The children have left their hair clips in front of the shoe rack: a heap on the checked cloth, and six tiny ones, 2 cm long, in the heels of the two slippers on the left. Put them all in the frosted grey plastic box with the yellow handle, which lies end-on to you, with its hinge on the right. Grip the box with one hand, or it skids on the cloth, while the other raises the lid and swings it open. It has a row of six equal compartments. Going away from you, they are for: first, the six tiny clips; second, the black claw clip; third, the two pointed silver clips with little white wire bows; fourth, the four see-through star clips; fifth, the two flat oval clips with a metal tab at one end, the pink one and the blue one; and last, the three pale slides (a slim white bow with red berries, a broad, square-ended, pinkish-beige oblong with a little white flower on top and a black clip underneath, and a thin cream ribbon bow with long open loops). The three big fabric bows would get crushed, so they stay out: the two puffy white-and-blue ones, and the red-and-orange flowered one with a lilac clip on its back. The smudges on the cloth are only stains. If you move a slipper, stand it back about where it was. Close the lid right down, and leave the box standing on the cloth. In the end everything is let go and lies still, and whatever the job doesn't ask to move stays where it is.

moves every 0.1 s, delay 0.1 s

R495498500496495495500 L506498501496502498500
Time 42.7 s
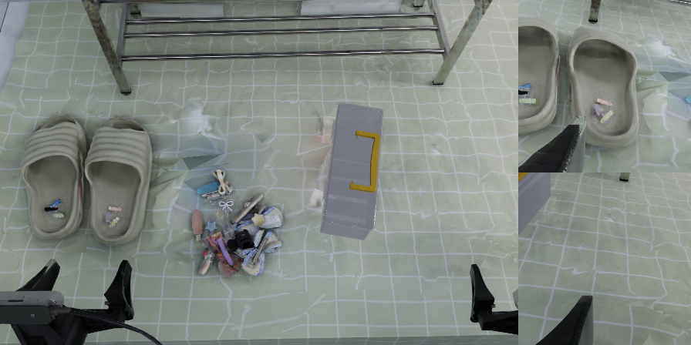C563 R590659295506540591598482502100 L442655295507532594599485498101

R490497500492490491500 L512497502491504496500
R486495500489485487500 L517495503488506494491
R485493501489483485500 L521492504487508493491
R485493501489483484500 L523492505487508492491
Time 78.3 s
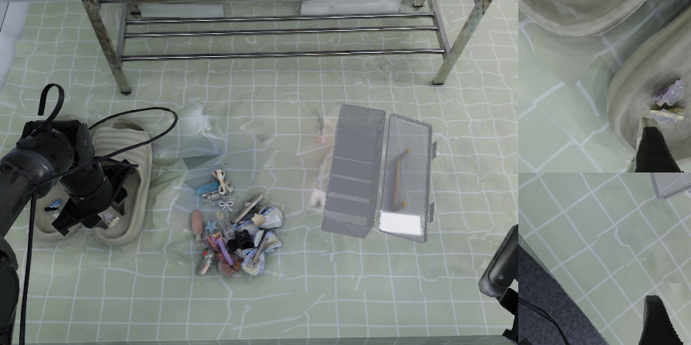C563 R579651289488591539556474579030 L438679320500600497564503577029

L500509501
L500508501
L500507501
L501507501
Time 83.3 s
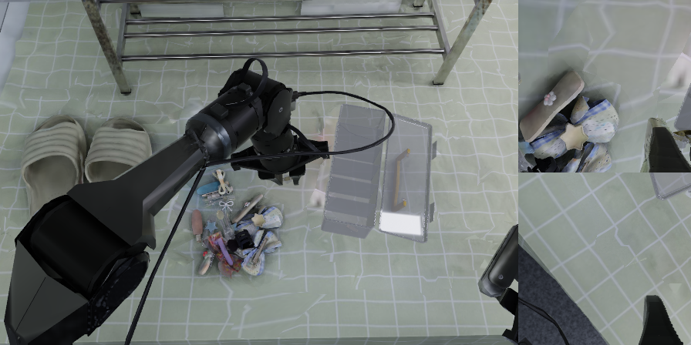C563 R579651289488591539556474579030 L513666332522597503597478502020

L544494482501512496500
L542494479501512497500
L542495478501512496500
L539502479501511497500
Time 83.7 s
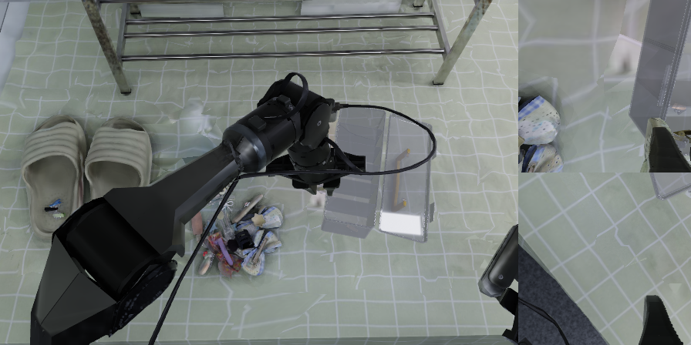C563 R579651289488591539556474579030 L527667328526597502596474490020

L535509482501509497500
L523507488500506498500
L517510495501504497500
L514510500502502497500
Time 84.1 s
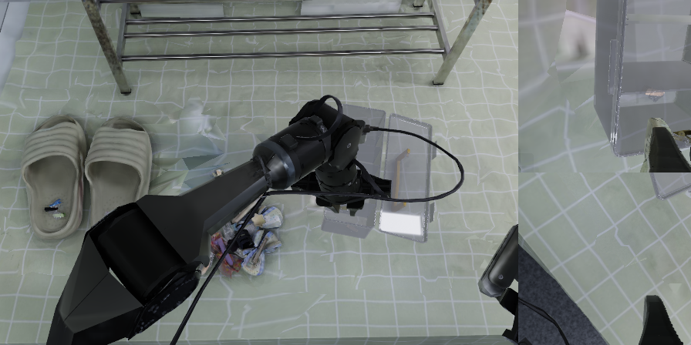C563 R579651289488591539556474579030 L535671322526596498595474482020

L513511501502501497500
L510508498
L508508497
L508506498
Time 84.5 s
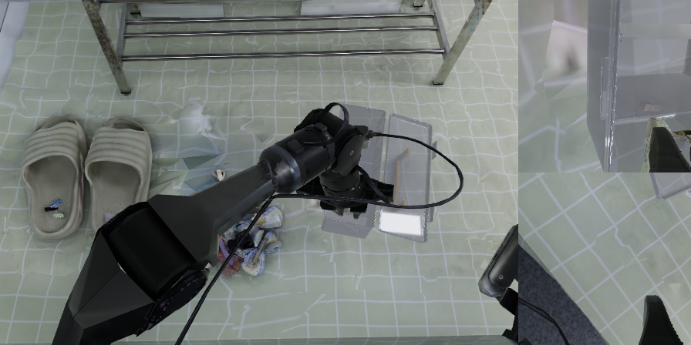C563 R579651289488591539556474579030 L537676322527596499594473481020

L508506498
L508506498
L507505497
L507504497
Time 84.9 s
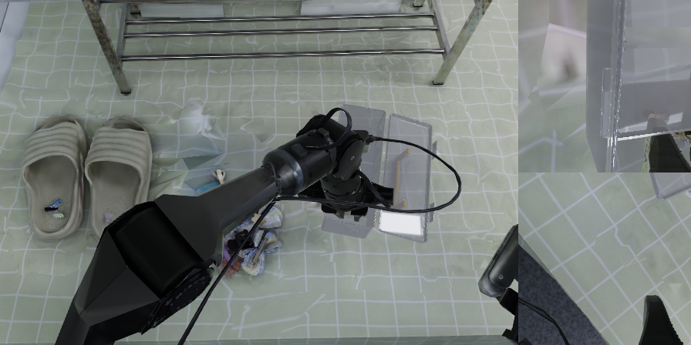C563 R579651289488591539556474579030 L538679322527596499594473481020

L507504497
L507502498
L506499498
L506497498
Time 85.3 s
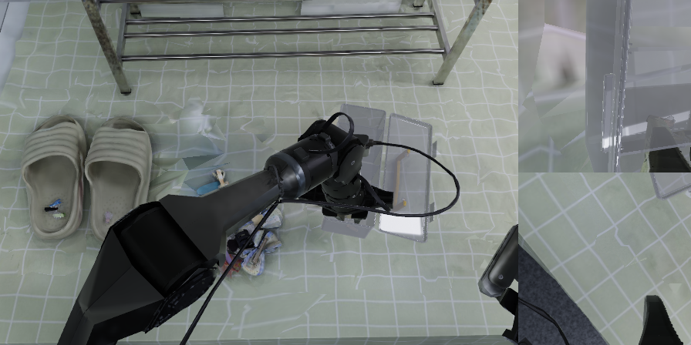C563 R579651289488591539556474579030 L538682322527596498594473481020

L505496498
L505496498
L505496498
L505496498
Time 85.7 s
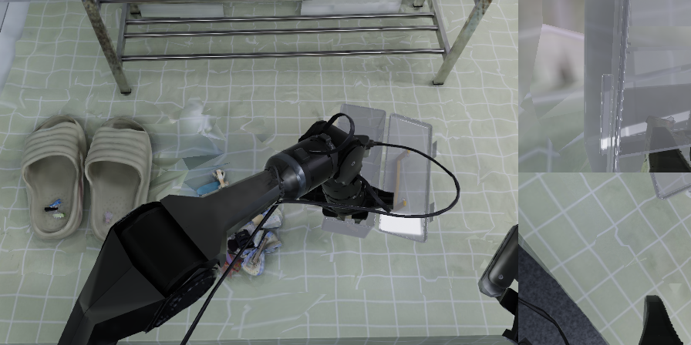C563 R579651289488591539556474579030 L539682322528596499594473481020

L503496499
L502497500
L501497501
L501497501
